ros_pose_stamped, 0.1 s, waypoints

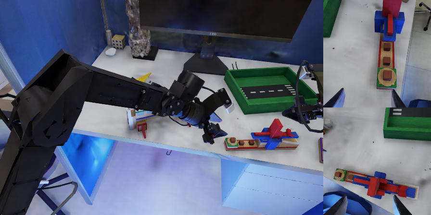R 298 -343 170, 54 25 -81, 25 -96 -13, 52. L 331 -183 72, 7 -83 -56, -100 -9 1, 52. Camera -57 8 536, 71 -2 -71, 0 -100 3
right_pose: {position: {x: 0.2976, y: -0.3433, z: 0.1697}, orientation: {x: -0.945, y: -0.101, z: -0.296, w: 0.100}}
right_gripper: {position: 0.0525}
left_pose: {position: {x: 0.3305, y: -0.1829, z: 0.0715}, orientation: {x: 0.654, y: -0.592, z: 0.344, w: 0.321}}
left_gripper: {position: 0.0523}

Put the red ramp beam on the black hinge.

right_pose: {position: {x: 0.2978, y: -0.3437, z: 0.1695}, orientation: {x: -0.945, y: -0.102, z: -0.294, w: 0.100}}
right_gripper: {position: 0.0533}
left_pose: {position: {x: 0.3190, y: -0.2001, z: 0.0612}, orientation: {x: 0.643, y: -0.588, z: 0.366, w: 0.327}}
left_gripper: {position: 0.0536}
